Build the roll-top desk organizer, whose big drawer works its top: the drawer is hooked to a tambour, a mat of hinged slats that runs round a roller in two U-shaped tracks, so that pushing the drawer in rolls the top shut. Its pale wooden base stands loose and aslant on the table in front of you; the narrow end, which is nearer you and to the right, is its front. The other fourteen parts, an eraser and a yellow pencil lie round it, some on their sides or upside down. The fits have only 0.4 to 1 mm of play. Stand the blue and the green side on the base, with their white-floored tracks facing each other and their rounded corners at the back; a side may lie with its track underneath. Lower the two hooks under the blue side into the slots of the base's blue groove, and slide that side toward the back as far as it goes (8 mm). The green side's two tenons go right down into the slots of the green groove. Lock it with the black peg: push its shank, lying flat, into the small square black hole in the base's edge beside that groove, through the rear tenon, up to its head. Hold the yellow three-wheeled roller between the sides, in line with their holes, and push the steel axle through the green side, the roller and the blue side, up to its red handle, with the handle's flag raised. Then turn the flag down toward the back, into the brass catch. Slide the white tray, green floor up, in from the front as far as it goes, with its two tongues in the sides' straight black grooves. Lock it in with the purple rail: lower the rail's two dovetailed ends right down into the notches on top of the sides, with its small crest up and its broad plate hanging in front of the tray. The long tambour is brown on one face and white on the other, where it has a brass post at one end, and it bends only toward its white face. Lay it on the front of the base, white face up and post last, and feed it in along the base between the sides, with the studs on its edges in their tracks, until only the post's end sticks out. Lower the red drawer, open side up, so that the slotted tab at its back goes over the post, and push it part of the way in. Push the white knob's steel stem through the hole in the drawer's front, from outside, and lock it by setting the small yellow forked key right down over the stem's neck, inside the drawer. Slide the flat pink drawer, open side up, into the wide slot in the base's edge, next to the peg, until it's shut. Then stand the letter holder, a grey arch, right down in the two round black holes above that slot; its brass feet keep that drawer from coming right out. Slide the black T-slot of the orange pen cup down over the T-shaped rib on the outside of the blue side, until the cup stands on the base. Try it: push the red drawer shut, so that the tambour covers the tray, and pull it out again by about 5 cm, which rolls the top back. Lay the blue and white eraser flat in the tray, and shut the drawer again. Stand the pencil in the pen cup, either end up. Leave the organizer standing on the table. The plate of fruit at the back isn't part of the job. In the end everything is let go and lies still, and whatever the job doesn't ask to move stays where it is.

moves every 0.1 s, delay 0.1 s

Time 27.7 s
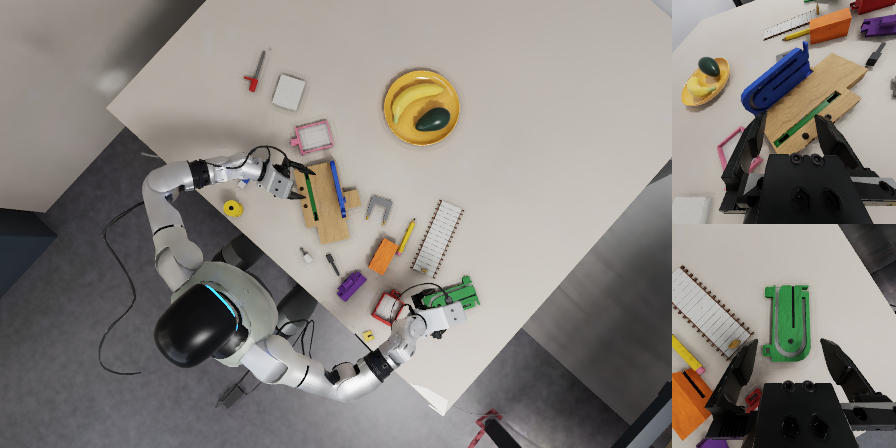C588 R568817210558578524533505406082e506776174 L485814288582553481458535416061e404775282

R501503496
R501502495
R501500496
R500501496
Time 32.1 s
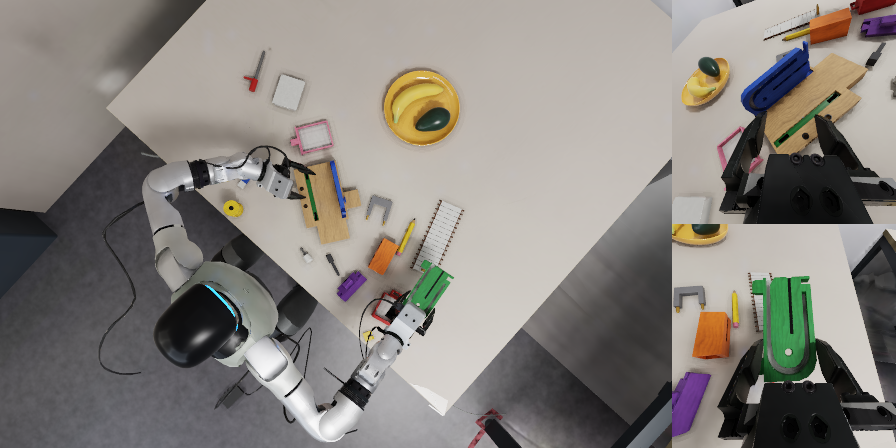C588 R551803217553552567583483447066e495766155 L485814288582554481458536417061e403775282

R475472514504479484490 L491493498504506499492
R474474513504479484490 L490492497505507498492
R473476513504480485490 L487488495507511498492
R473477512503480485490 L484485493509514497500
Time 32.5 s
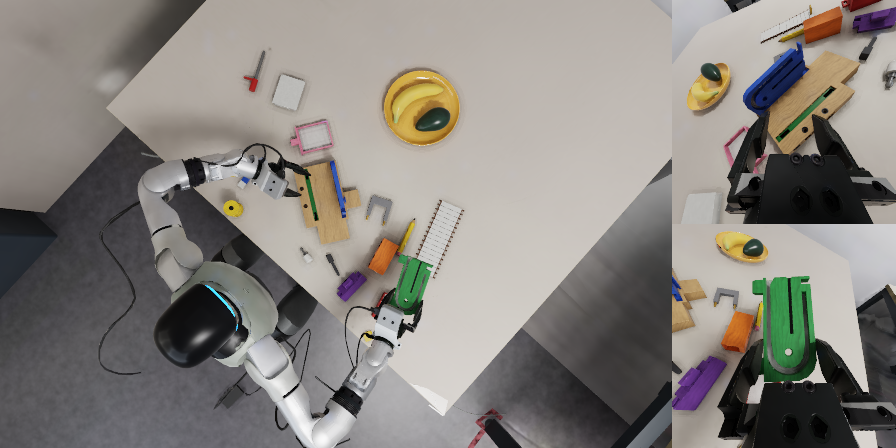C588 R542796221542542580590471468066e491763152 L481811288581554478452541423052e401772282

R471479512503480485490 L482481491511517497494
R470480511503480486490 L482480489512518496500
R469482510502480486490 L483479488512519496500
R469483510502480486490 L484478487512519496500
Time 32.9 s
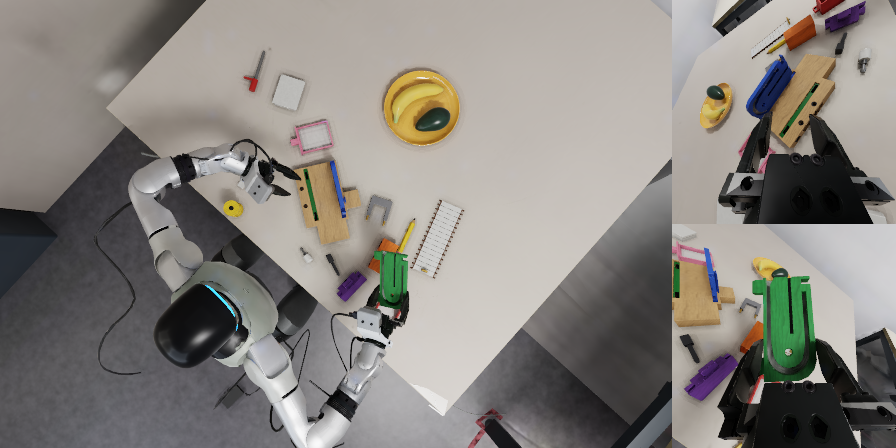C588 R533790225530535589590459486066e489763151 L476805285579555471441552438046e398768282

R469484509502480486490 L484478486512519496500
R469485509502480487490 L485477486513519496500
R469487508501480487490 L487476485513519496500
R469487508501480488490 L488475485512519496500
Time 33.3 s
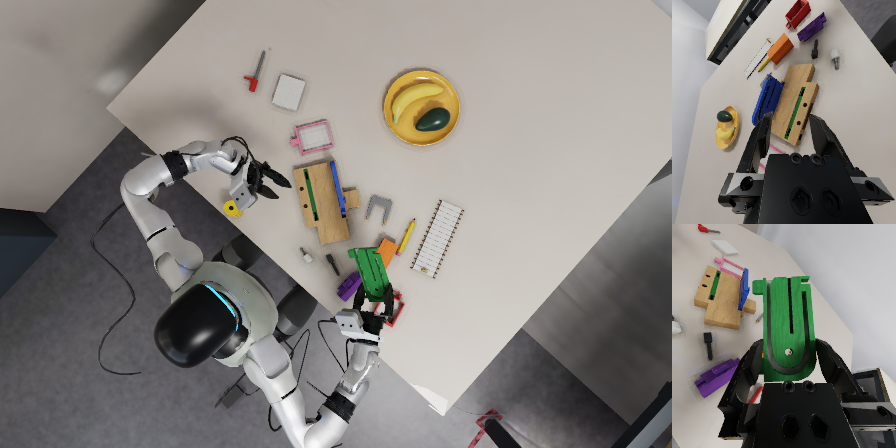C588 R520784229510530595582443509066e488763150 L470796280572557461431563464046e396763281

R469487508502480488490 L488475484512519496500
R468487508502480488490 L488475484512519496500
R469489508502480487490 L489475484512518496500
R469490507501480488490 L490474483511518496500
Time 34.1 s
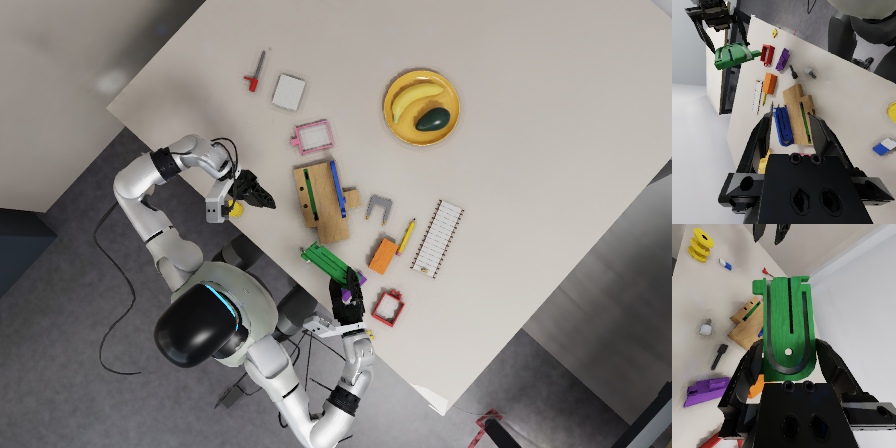C588 R500776236475528593549422537066e492762153 L463780269558565451432572515046e396756281

R473495505500481490490 L494476482510518497500
R474496505500481490490 L495477482510518497500
R476497504500482491490 L496479482510518497500
R476499503499481491490 L497480483510518497500
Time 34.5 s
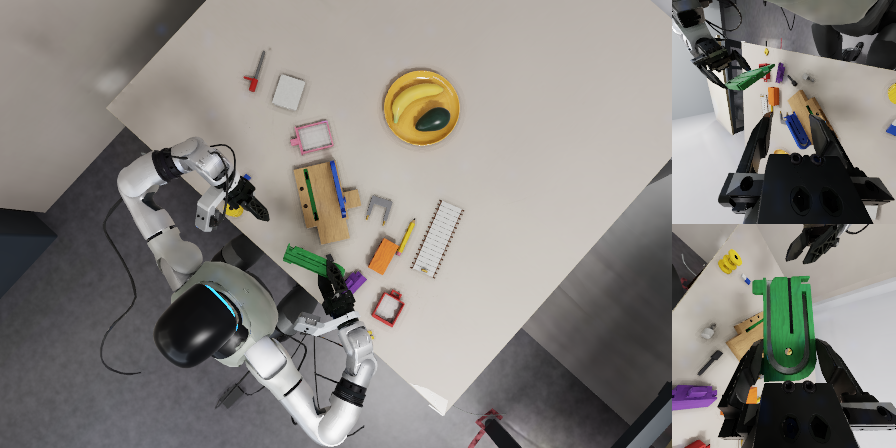C588 R489772239456533584522414545066e498761158 L460771262549572450444569545046e400754283

R479501503499482491490 L498482483509517498500
R480501503499482491490 L500483483509517498500
R483503502498483492490 L501486483510517498500
R485504502497484492490 L503488483510517498500
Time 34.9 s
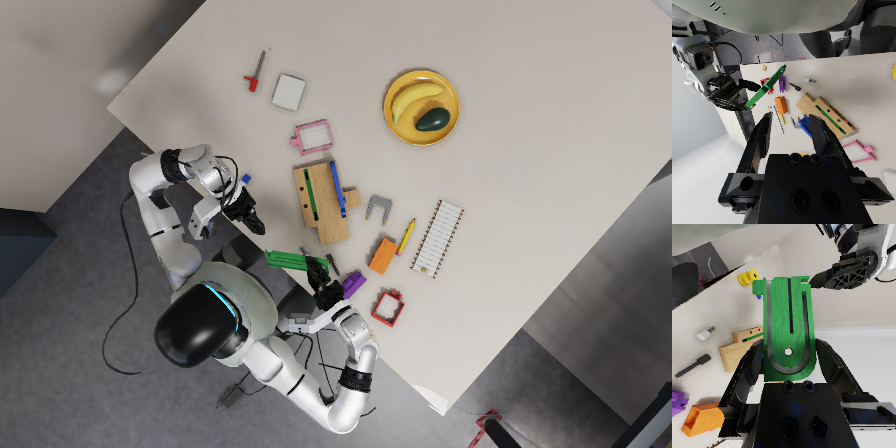C588 R480771240442540571496411546066e503762164 L460765255541577451460563566046e406752285

R490504502498487495490 L505491484510517499500e523485503
R492503501498490497490 L506494484510517500500e523481500
R496502500498494499490 L509500485509516500500
R498500500499497500490 L511504485509516500500
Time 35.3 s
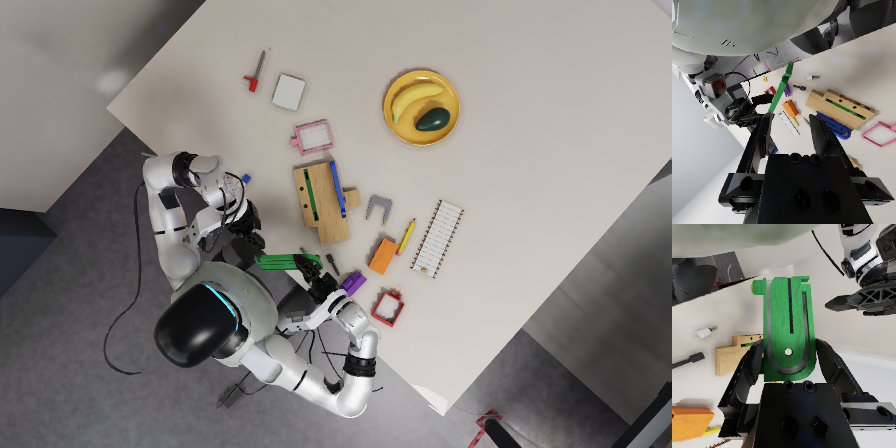C588 R477772240437546562482413546066e507765170 L461762250535582456477554581046e414748286

R499499501500498501490 L515507486510516499500
R499498501 L516508488511515499500
R500498501500499502490 L512507494507509500500
R500499501500499502490 L510508496504505500500
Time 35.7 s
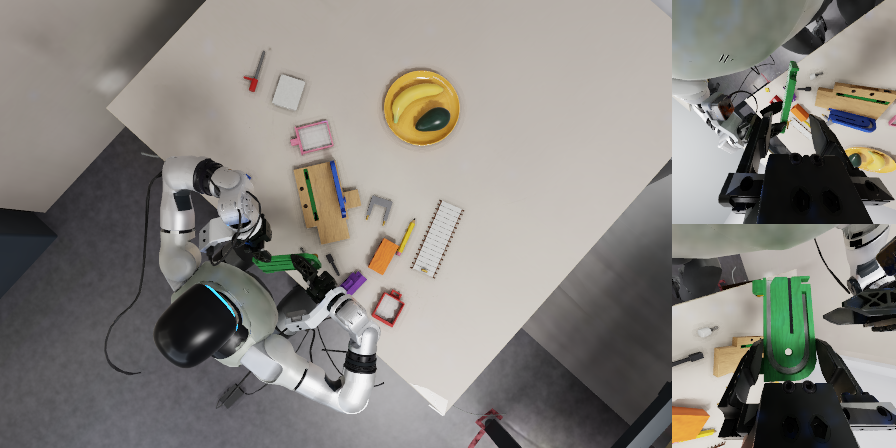C588 R476773240435547560479413545066e507765171 L465764244528587459496543590046e424745285

L509509496502502500500e506491496
R500498501500499501490 L510509494502503500500e506489495
R501498501 L508509497
R501498501 L507508497500501502500
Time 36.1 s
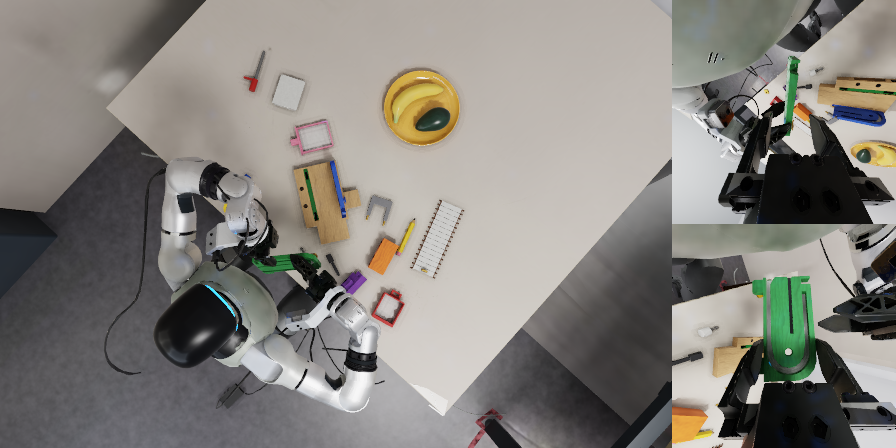C588 R475773240435548559477414545066e508766172 L468766242527588462502539592046e427742284

R500498500 L505507497
R500498501500499502490 L505507497
R499498501 L504508497e499494498
L503508497e498493497
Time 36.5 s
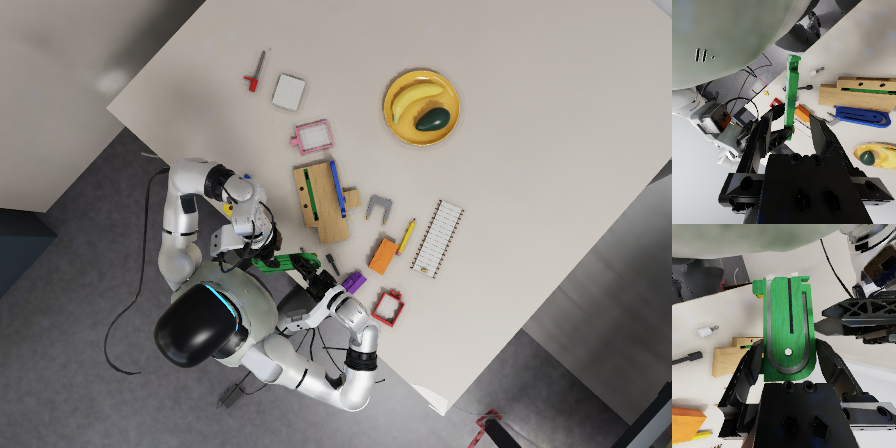C588 R475773240434548558477414545066e508766173 L469768241527589462503539592046e428742283

L502507500
L501505500
hold
hold
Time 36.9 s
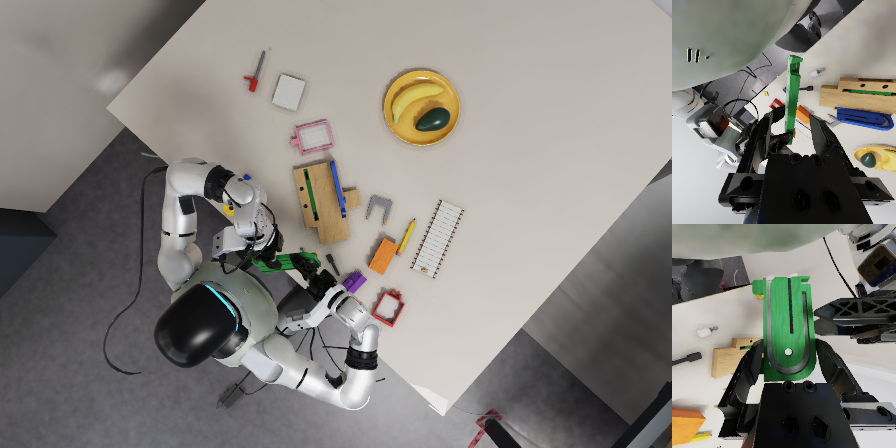C588 R475772240433547558477414545066e508766173 L469770240526589462502538592046e428740283

hold
L502508497499498501488
L503514493498497500488
L502513494498497500494
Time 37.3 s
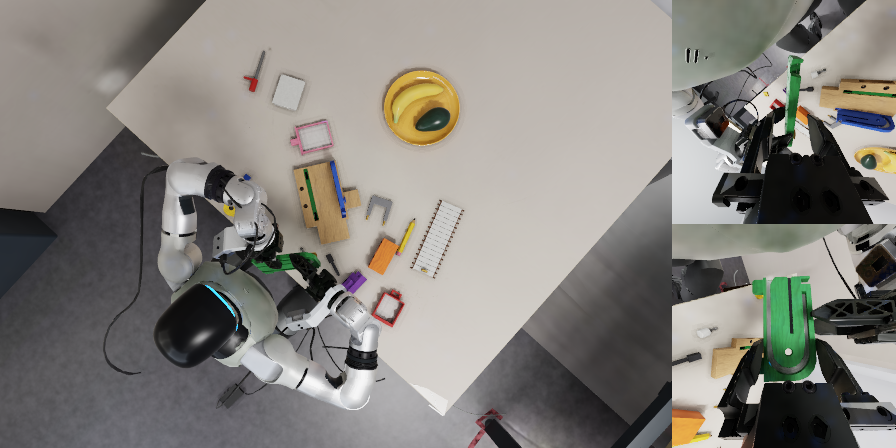C588 R475772240433547558477413545066e508766173 L469772239526589462500539592035e428741283

L503510494498498500488
L503509495499499500488
L503510494499499500493
L503509495
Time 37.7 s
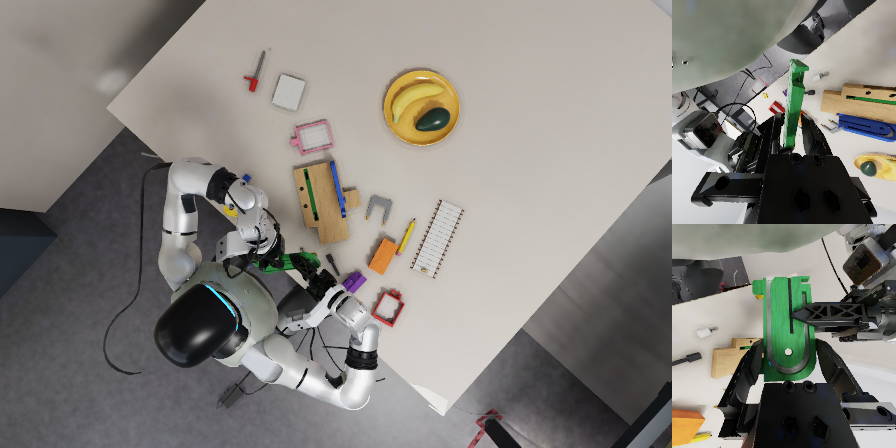C588 R475772240433547558477413545066e508766173 L470776237526588461499541591023e428743284

L503506496
L503505497
L503506497
L503505497
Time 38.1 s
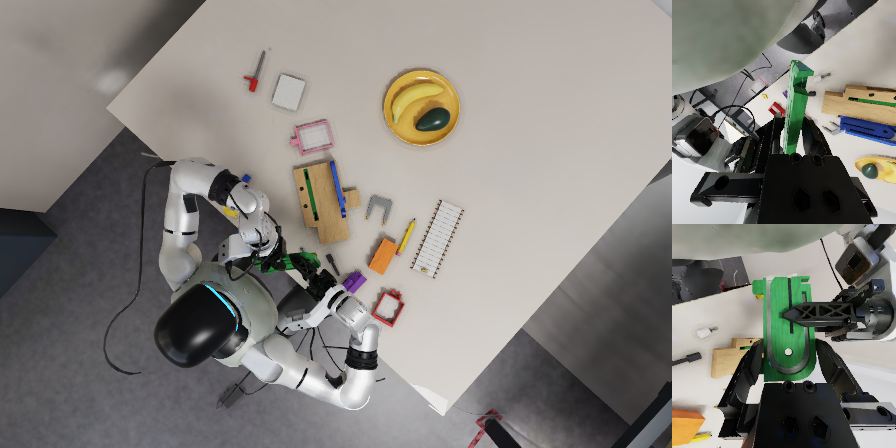C588 R475772240433547558477413545066e508766173 L471778236527588461499541591023e429744284

L502504497
L502503497
L501502498499500500477
L501501499499500500477
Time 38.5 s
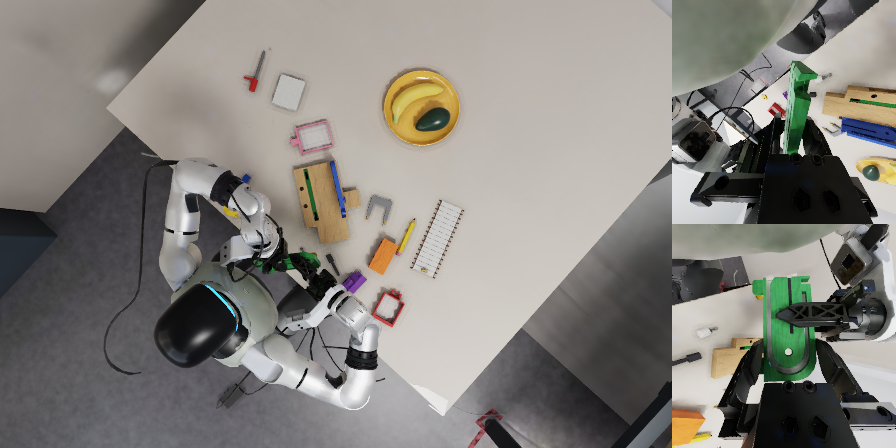C588 R475772240433547558477413545066e508766173 L471780236527588461499541591011e430745284

L501500499499500500491
L501500500500500500491
L501500500500500500491
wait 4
R500500500500500499514
R500500500500500499512
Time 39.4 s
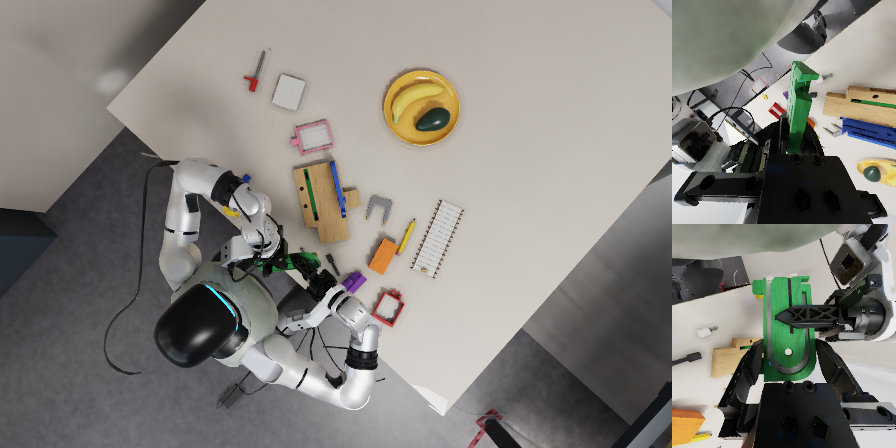C588 R475772240433547558477413545066e508766173 L471780236527588461499541591011e430745284

R500500500500500500510
hold
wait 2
R507496494
R513491488
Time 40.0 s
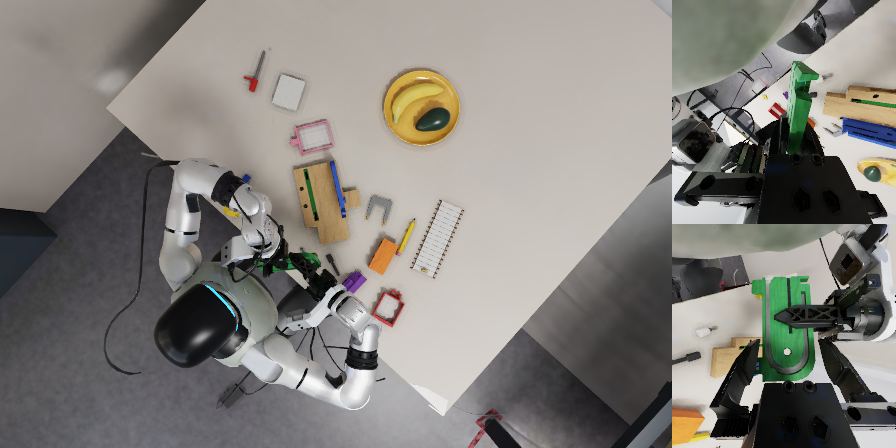C588 R475772240433547557477414545076e508765172 L471780236527588461499541591011e430745284

R520487482
R522486480
R525487477499503506500 L500501501500498501491
R527488475498507510500 L501502502500495502491
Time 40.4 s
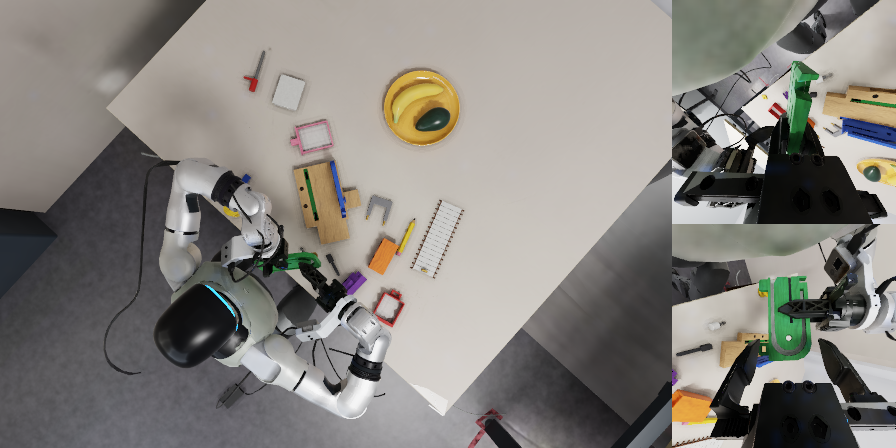C588 R482769234433548557478414546076e507762169 L471780236527588461499541591011e430745284

R528493478496510515500 L501504505500492503491
R528496483496511516500 L500506506501489505491
R525505493494512518492 L501508509501485506491
R524513499493513518492 L502510512501482507491
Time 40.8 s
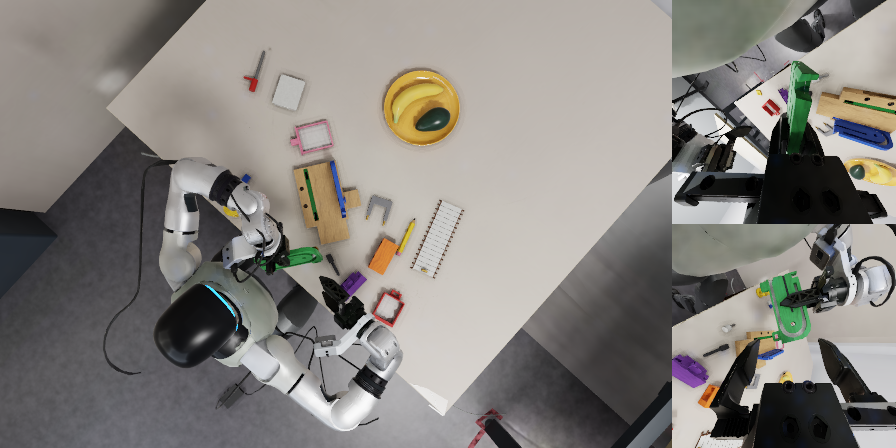C588 R492767227433538564502415553073e504759165 L473781238529589465485540590011e428745284

R520522508491513518491 L503511515501479508491
R517527513490513517495 L503513517502479508491
R514532519489513517494 L504513518502478508491
R512536521488512516500 L504513519502479508491
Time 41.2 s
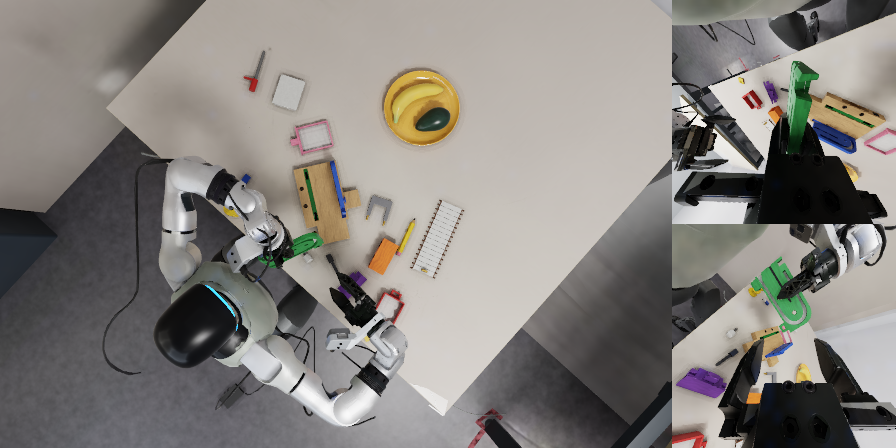C588 R498775232435529570528424558063e504764166 L475785244529592474459536584011e426745285

R508526515491508510500 L503509513501486506491
R507526516491508509500 L502509513501486505491
R507528519491509510500 L504510517501484506491
R505525518492507509500 L503509515501486505491
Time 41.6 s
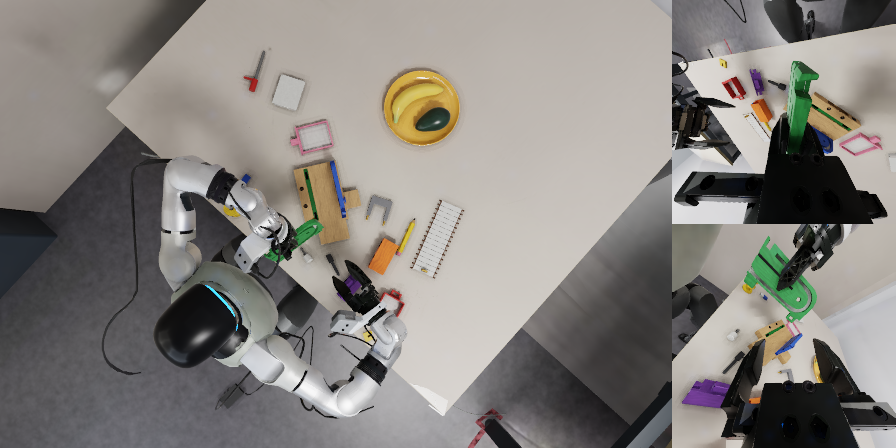C588 R501784239438527574546436561062e505771169 L477788250528594481442532575011e426746285

R504526519491508509500 L503509515501486505491
R502528522490509510500 L504510517501484506491
R501524519491507509500 L504509516501486505491
R500523521491507508500 L504510518501484506491
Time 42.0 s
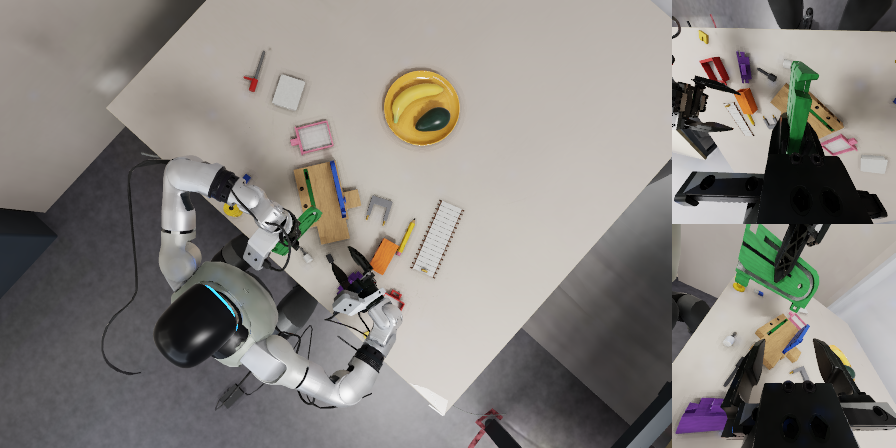C588 R502792245441526577558447562062e505776173 L478791255525596486429528565011e426746285

R498522524491507509500 L505511520501482506491
R496520522492506508500 L506513524502478507491
R497516517493504505500 L506513525502478508491
R498510512496503502500 L506513525502478508491
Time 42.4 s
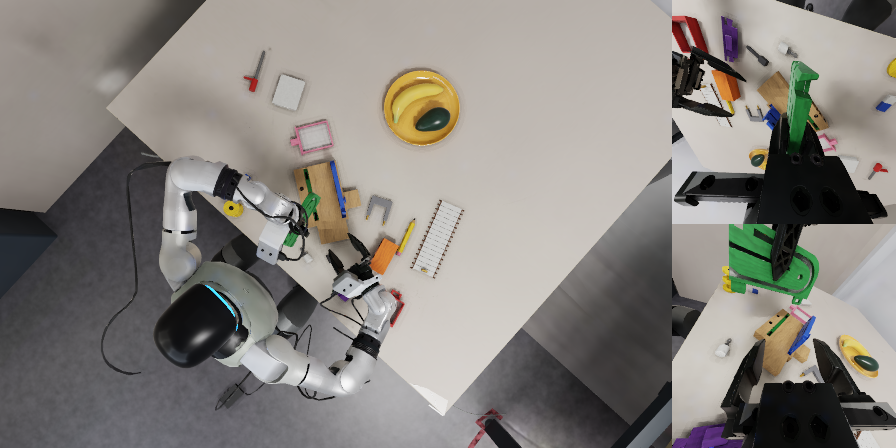C588 R501798253444527579568460562062e505779177 L481795262521598493415522548011e427747285

R497507510497502501500 L506514524502477508491
R498504505 L505514523502477507491
R498501503 L505515522502477507491
R498498502 L505516521502477507491
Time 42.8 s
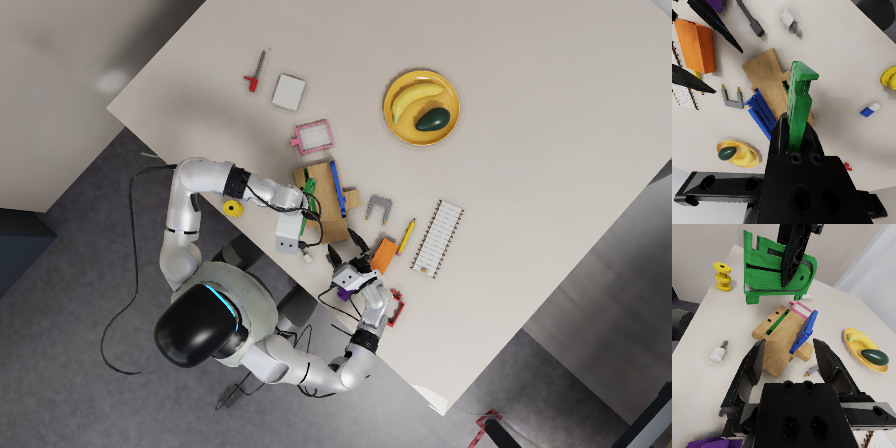C588 R501801256446528579571465561062e505780178 L483800271512599500403512520011e431749284

R498498501 L505518520501477507491
R498498501 L503519519502478507491
R498498501 L503518516502480506491
R498498501 L502513511502485505491
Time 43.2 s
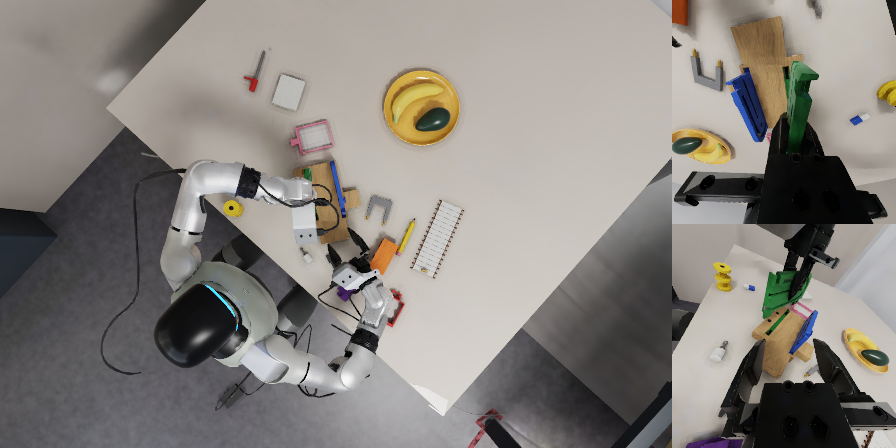C588 R501801256446528579571464561062e505780179 L485807277504600503400504498011e435751284

L502511508501489504491
L501509507501492503491
L501509505501493502491
L501507505502494501491
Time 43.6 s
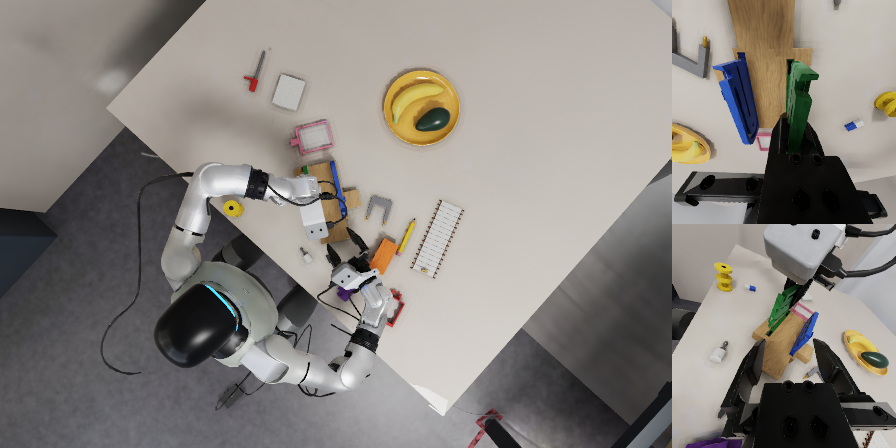C588 R500801256446529579570464562062e506780179 L485812280498600504402499483011e439754283

L501504503501497501491
L501504502
L501505501
L501507500
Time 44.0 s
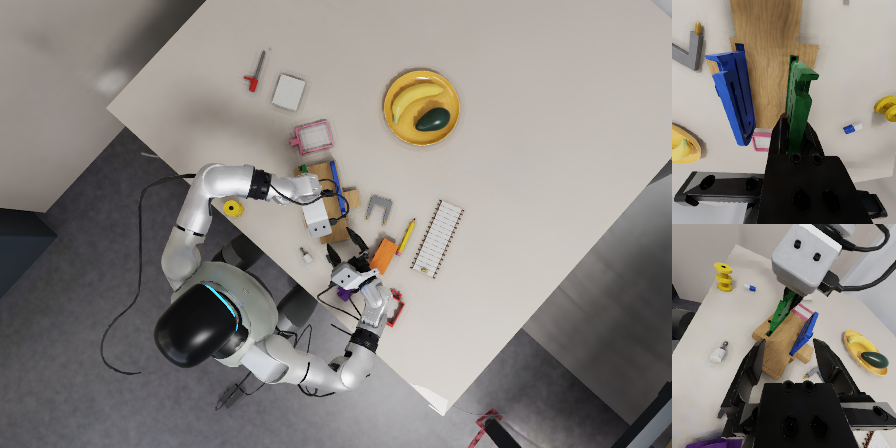C588 R500801256446529579570464562062e506780179 L485814281497600504402498479011e439755283

L501504501
L502501501
L502499501
L501499501
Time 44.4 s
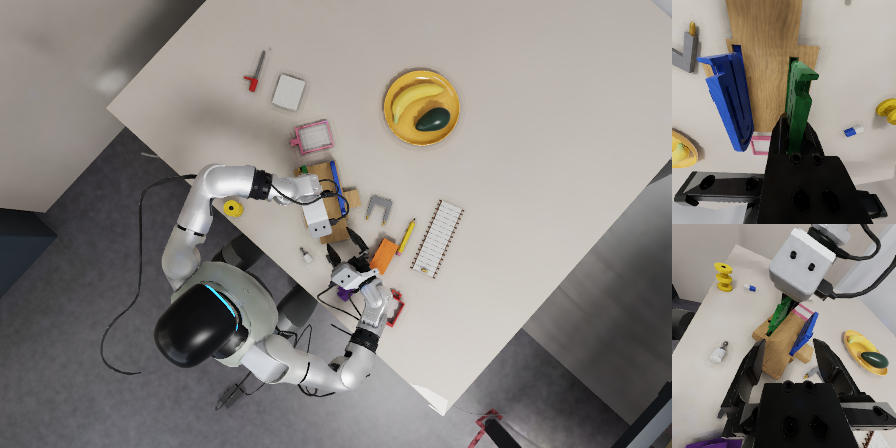C588 R500801256446529579570464561062e506780179 L485815280497600504402498479011e440756282

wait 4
L501498500
L501498501
L501499501
hold
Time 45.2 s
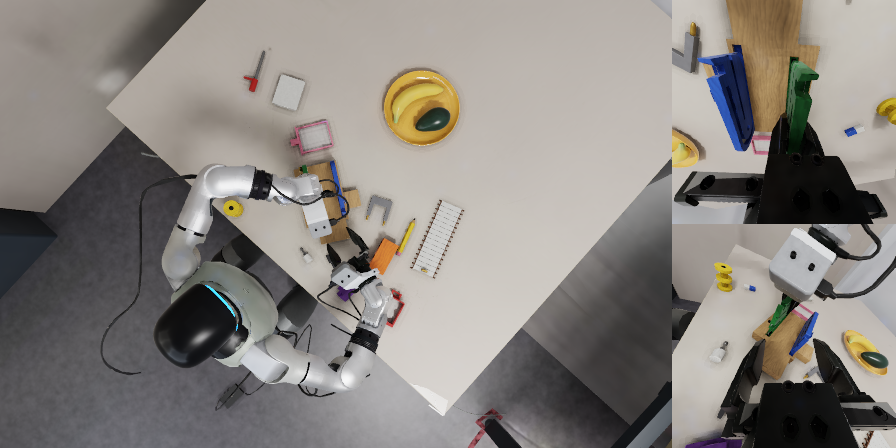C588 R500801256446529579570464561062e506780179 L485815280497600504402498479011e440756282

hold
L501502499499499499491
L501504498497499499491
L500506498497499499491
L500507499496498499491
L500506500498499499491
L500506500
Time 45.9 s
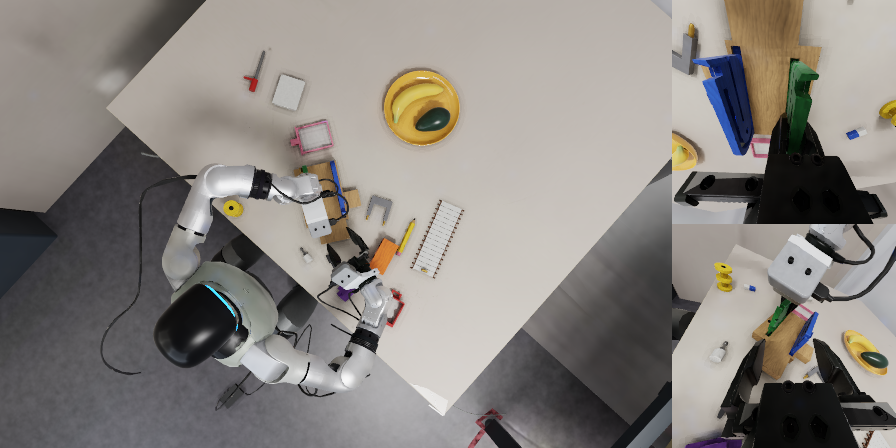C588 R500801256446529579570464561062e506780179 L485817280498600503402499479011e440757283

L500506500
L499507499
L499508500
L499509500
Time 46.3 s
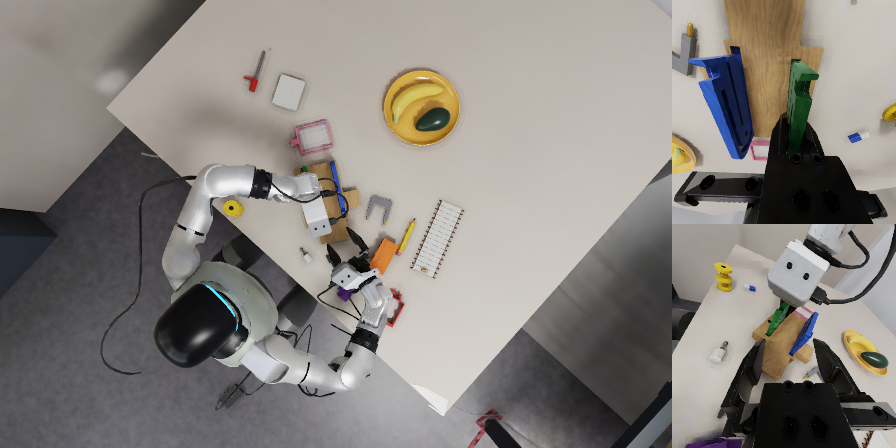C588 R500801256446529579570464561062e506780179 L485818280499600502402499479011e439758283

L499510500
L500510500
L500508500
L500507500
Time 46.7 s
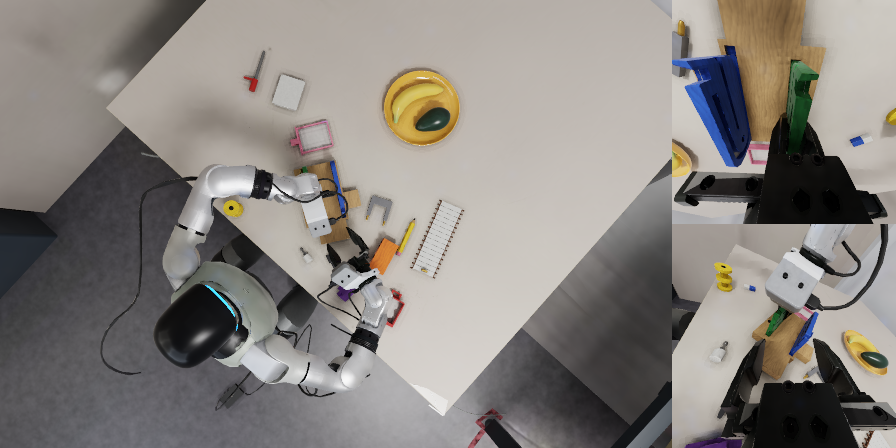C588 R500801256446529579570464561062e506780179 L485821280498600501402499479011e440759283

L500508500
L500507499
L500504499
L500502500
